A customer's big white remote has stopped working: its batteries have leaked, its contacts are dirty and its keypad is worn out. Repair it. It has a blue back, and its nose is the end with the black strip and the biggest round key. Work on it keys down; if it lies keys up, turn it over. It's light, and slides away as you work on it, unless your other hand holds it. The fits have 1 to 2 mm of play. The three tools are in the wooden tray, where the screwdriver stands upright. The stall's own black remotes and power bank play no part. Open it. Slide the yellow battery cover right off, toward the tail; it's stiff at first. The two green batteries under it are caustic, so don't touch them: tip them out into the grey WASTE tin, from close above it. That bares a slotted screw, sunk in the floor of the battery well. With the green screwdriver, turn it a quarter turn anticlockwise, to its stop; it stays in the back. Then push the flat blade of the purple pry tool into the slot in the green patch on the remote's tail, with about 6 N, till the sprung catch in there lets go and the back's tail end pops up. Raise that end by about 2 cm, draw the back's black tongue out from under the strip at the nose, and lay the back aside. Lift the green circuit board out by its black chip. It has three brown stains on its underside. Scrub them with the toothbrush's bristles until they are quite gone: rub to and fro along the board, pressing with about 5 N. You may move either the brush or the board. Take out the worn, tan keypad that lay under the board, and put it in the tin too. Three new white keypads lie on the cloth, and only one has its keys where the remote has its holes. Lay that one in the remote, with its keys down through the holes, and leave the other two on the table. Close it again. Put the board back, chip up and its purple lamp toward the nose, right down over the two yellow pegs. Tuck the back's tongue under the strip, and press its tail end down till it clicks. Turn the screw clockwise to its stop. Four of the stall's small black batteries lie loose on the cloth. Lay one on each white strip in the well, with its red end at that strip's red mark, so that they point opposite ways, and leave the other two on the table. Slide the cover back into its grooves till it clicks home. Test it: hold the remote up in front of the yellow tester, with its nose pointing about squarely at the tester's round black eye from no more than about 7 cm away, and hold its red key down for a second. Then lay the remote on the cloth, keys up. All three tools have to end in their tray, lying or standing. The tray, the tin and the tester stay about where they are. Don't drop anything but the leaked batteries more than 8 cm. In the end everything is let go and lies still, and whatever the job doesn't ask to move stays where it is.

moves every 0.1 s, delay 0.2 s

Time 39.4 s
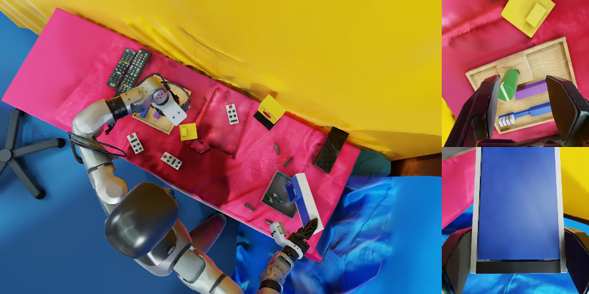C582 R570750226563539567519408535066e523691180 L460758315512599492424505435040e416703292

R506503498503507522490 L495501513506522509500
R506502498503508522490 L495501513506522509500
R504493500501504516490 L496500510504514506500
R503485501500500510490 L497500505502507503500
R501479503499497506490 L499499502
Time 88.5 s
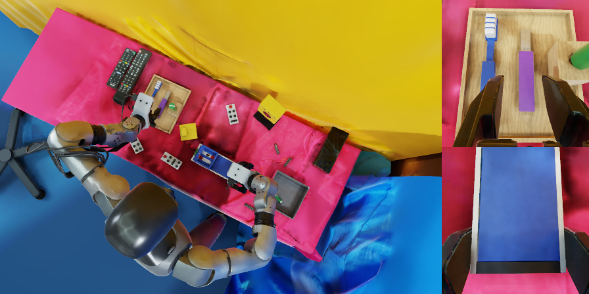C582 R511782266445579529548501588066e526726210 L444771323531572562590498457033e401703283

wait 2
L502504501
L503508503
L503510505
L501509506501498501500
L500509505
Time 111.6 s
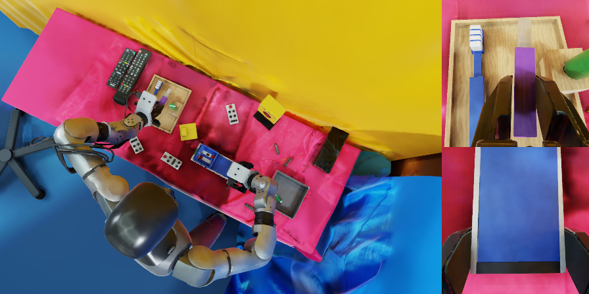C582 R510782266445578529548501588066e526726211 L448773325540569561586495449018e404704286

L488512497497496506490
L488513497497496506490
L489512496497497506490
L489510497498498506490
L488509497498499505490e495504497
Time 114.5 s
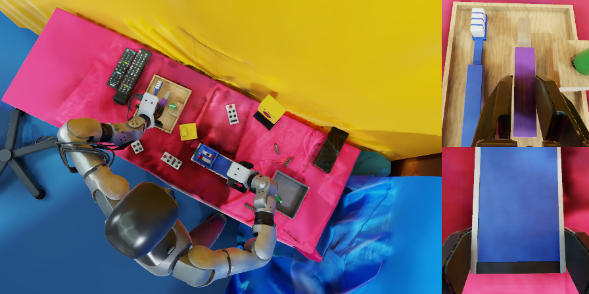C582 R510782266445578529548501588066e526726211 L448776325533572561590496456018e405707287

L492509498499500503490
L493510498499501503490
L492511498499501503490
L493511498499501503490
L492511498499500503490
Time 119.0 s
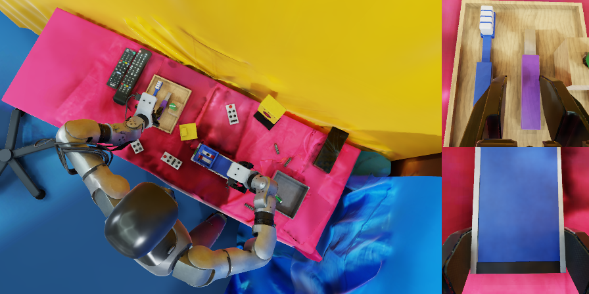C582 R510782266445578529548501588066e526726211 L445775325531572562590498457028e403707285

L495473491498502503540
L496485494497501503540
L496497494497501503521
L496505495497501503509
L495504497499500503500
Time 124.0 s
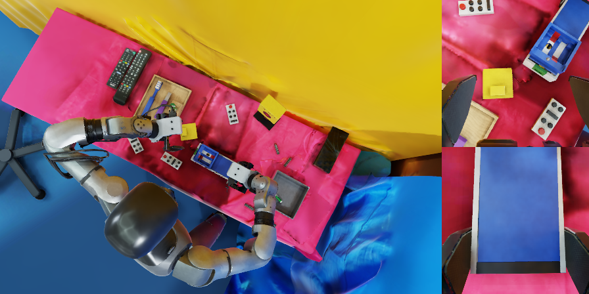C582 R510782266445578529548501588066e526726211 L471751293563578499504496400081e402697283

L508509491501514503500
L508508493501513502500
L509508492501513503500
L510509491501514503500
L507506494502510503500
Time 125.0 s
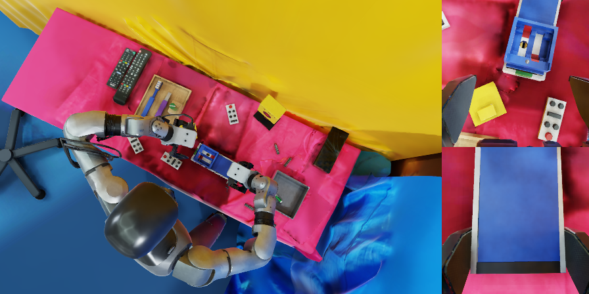C582 R510782266445578529548501588066e526726211 L477758285553583481471497404081e411702290

L506505495502505502500e512498505
L505503497501504501500e510497503
L505503496501504502500
L504505495500503502500
L506503495501504501500
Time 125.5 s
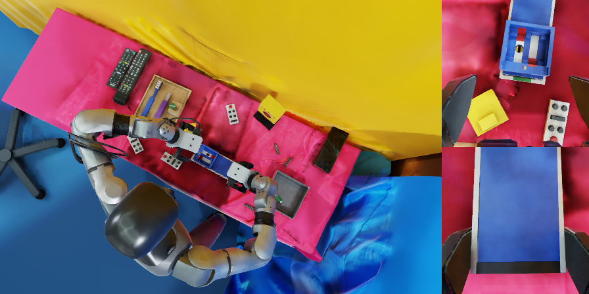C582 R510782266445578529548501588066e526726211 L479760283549585479464498407081e416703292

L505503497501503501500
L505502497501503501500
L505502497501503501500
L505501498502503501500
L506501498502503501500
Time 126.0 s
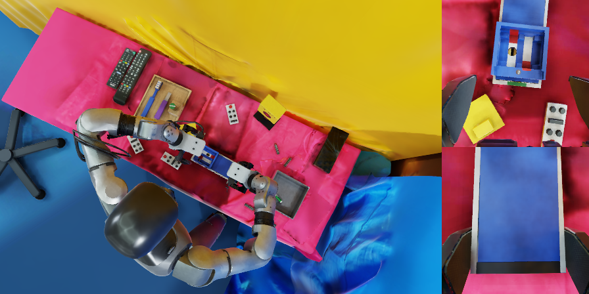C582 R510782266445578529548501588066e526726211 L480762281545586477459497409081e419704293

L505501498502503501500
L505502498501503501500
L505502498501503501500
L506501498501503500500
L505501497502503500500
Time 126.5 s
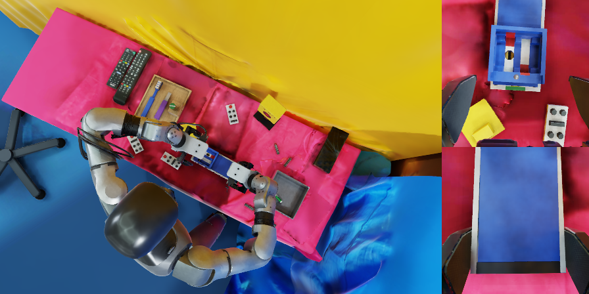C582 R510782266445578529548501588066e526726211 L482764280543587476456497410081e421704294

L505501497502504501500
L504500498501503501500
L504499500
L502498500
L503498500
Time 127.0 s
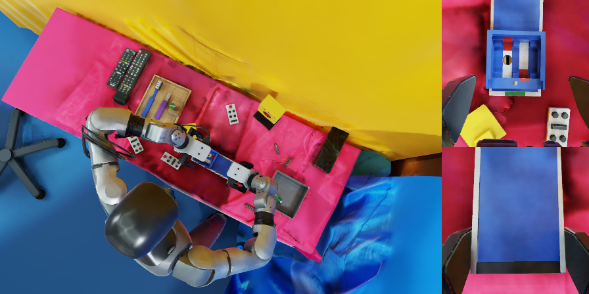C582 R510782266445578529548501588066e526726211 L483765279540588476453497412081e424705294

L503498499
L503498499
L502498499
L502498499
L502498499
L503498500
L503498500
L502498500
L502498499
L502498499
L502498499
L502498499
L502498500
L502498500
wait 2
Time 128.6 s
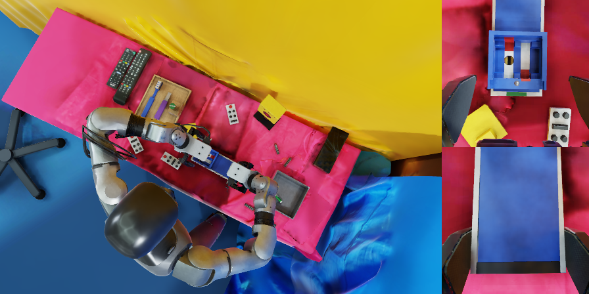C582 R510782266445578529548501588066e526726211 L483765279540588476453498412081e424705294

hold
hold
hold
hold
hold
hold
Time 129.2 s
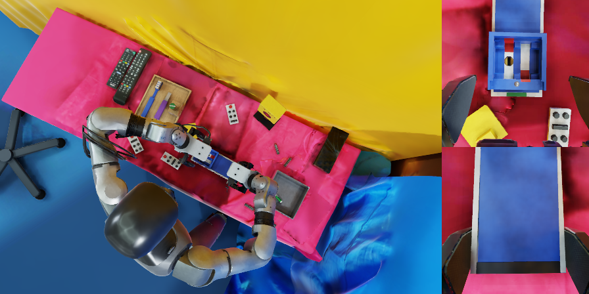C582 R510782266445578529548501588066e526726211 L483765279540588476453498412081e424705294

hold
hold
hold
hold
hold
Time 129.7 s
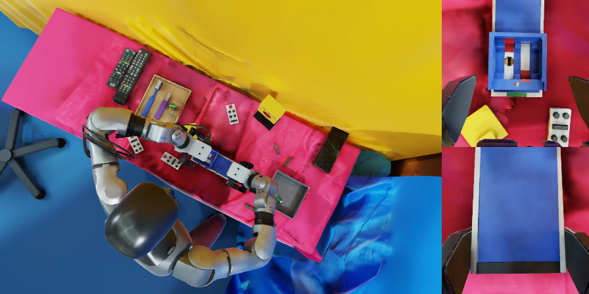C582 R510782266445578529548501588066e526726211 L483765279540588476453498412081e424705294

hold
hold
hold
hold
L502504499
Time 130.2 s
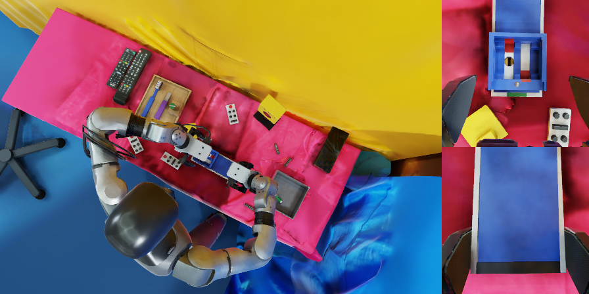C582 R510782266445578529548501588066e526726211 L483765279541588476453498412081e425705294

L504507499501500500500
L505509498
L504510500502499502500
L503510500
L501510501
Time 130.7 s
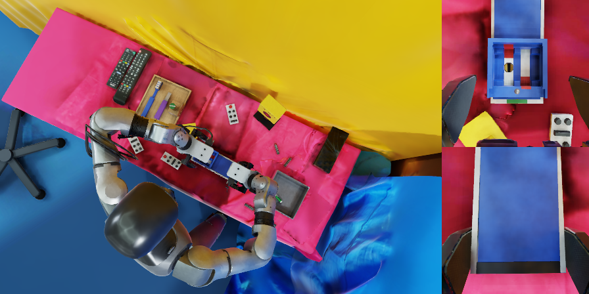C582 R510782266445578529548501588066e526726211 L485766278541588476452499412081e426706295

L501509501
L501507500
L500507500
L499507501
L499508500
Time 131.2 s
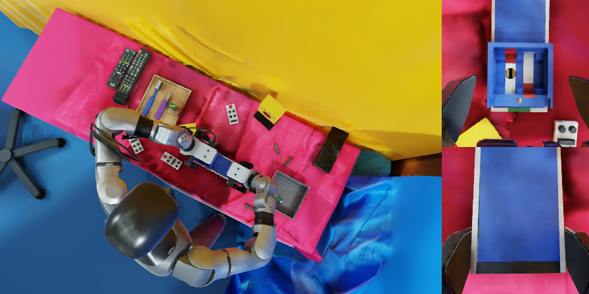C582 R510782266445578529548501588066e526726211 L487769278540589477452499412081e429708295

L500507500
L499507500
L499507500
L499508500
L499508500
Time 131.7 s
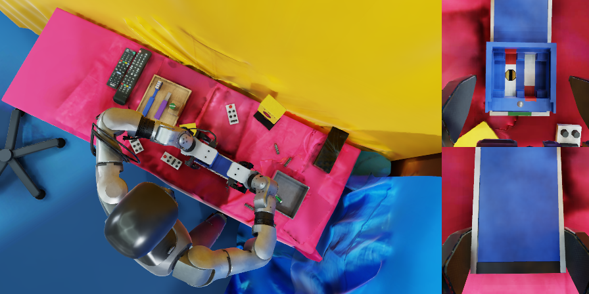C582 R510782266445578529548501588066e526726211 L487771278540589477452499412081e430709295

L499507500
L499507500
L499507500
L499505500
L499503500
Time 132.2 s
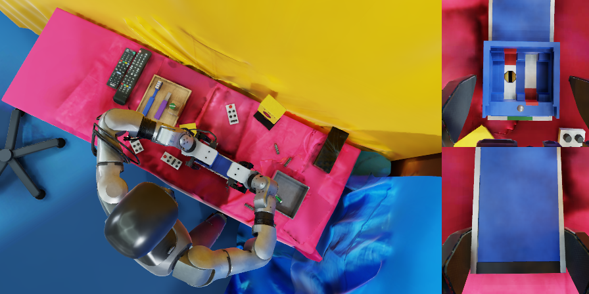C582 R510782266445578529548501588066e526726211 L487773277540589477452499412081e430710295

L498502500
L498502500
L498502500
L498502500
L498502500
L499502501
L499502501
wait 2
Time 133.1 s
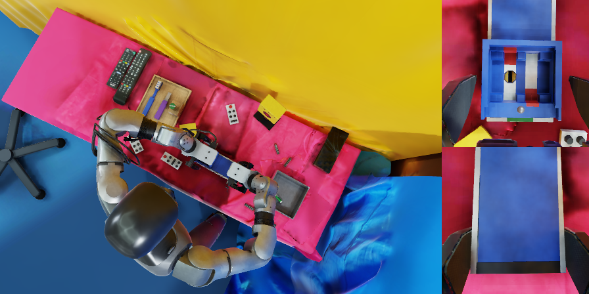C582 R510782266445578529548501588066e526726211 L487774277540589477453499412081e430711295

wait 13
L502498500
L503496500
L503496500
L502496501
L502497500
L502497501
L502497501
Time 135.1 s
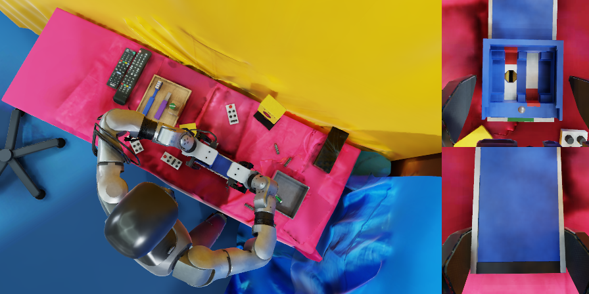C582 R510782266445578529548501588066e526726211 L487774278539589478453499412081e431711295

L502497501
L502497500
L502497500
L502497500
L502497501
L502497501
L502497500
L502498500
L501498500
L501498500
L501498500
L501498500
L501498501
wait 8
L500500500501500500460
L500500500501500500460
L500500500501500500460
L500500500500500501460
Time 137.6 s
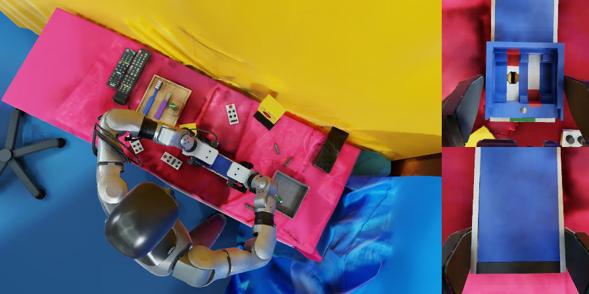C582 R510782266445578529548501588066e526726211 L488773278540589478453499412064e431711295

L500500500500500501460
L500501500500500500460
hold
hold
hold
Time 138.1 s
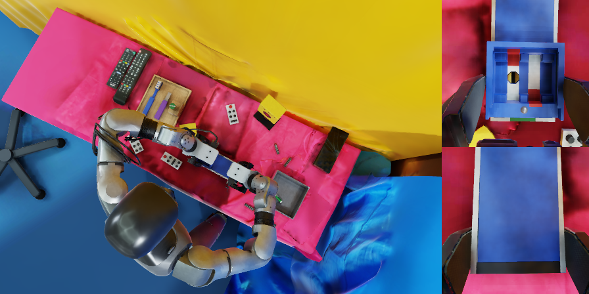C582 R510782266445578529548501588066e526726211 L488773278539589478453499412064e431710295

hold
L500497499502500503490
L501493499503500506490
L502490499505499509490
L502490498505499510490
L497494500503500507490
L493497503501500503490
L490499504
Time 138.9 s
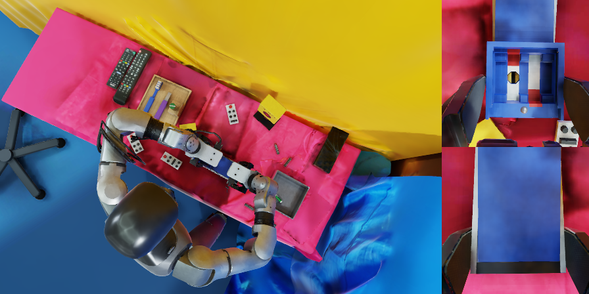C582 R511782266445578529548501588066e526726211 L488770278531594483452500412064e436708295

L493500504
L496493502
L497485501
L497478501
L499475500
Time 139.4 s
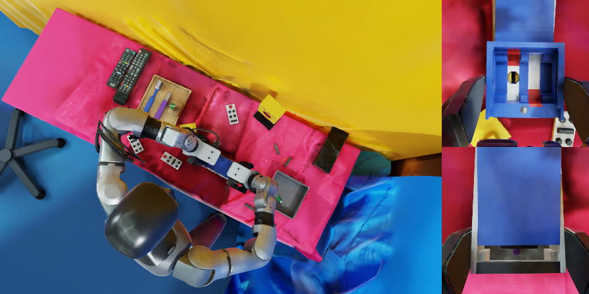C582 R511782266445578529548501588066e526726211 L486769279530594483453499412064e434706295

L499484498
L499493498
L499498498
L500498498
L500498499
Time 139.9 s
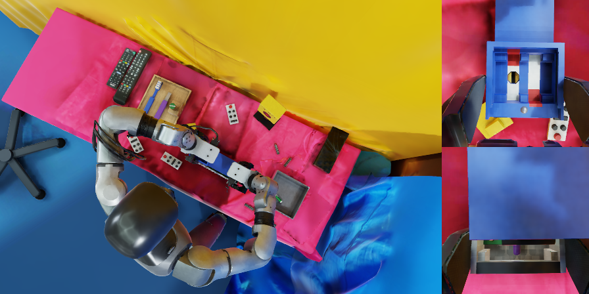C582 R511782266445578529548501588066e526726211 L485762280530594484453500412064e433702295

hold
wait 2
L503488516503503496490
L506479531504506492490
L507485534506507491490
L506497525504506494490
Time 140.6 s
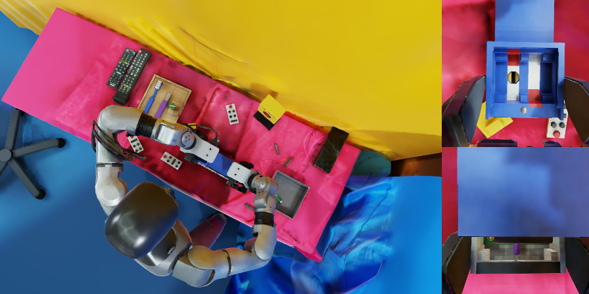C582 R511782266445578529548501588066e526726211 L485760282531594483451501413064e432701295

L505505518503505495490
L503507518503504496490
L502507519503504496490
L502506516503503496490
L502509514502502496490
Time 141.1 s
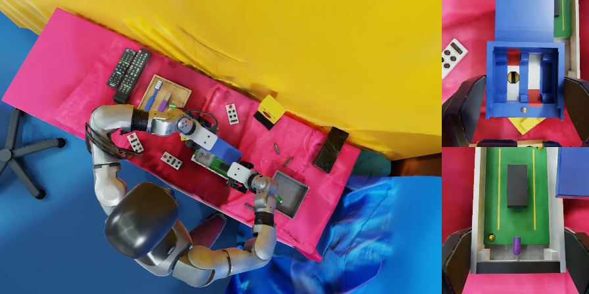C582 R511782266445578529548501588066e526726211 L488758291539591485445510417064e428701295

L502511512502502496490
L502513512502503497490
L502514512502503497490
L502514511502503497490
L502513509502503497490
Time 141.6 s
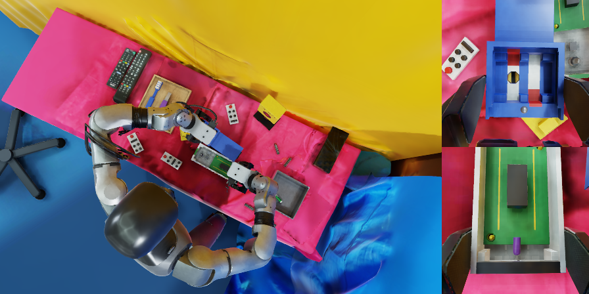C582 R511782266445578529548501588066e526726211 L489762297543589486443515419064e427704295

L503511508502503497490
L502507505501502498490
L501507505501502498490
L501507505
L501509506501502499490
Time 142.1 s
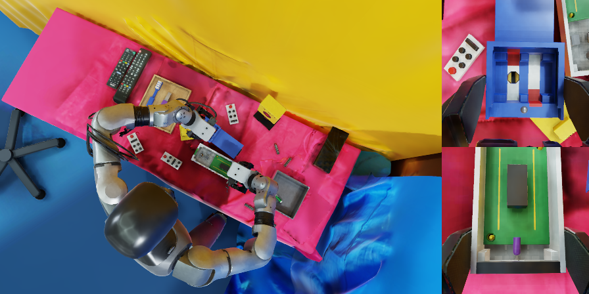C582 R511782266445578529548501588066e526726211 L489767300547587486441519422064e427707295

L501508505501502498490
L500508505
L501507504501501498490
L501506504
L501506503501501499490
